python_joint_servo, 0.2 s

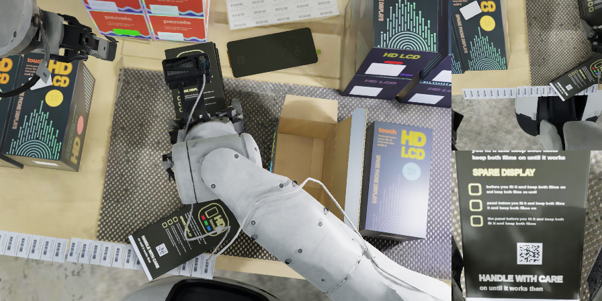R joints -40 -87 23 -81 -58 42 68, 452 94 61, 48 21 -85, 39 -92 0, 105. L joints -22 -30 2 -108 -4 52 -84, 437 259 317, 26 2 -97, 7 -100 0, 120. Camera 225 11 894, 21 4 -98, 20 -98 0
right.servo_j([-0.703, -1.518, 0.399, -1.405, -1.015, 0.738, 1.185])
right.gripper.move(0.105)
left.servo_j([-0.380, -0.532, 0.030, -1.887, -0.072, 0.905, -1.458])
left.gripper.move(0.120)

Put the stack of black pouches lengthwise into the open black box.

right.gripper.move(0.065)
left.servo_j([-0.385, -0.538, 0.035, -1.881, -0.070, 0.904, -1.466])
left.gripper.move(0.100)
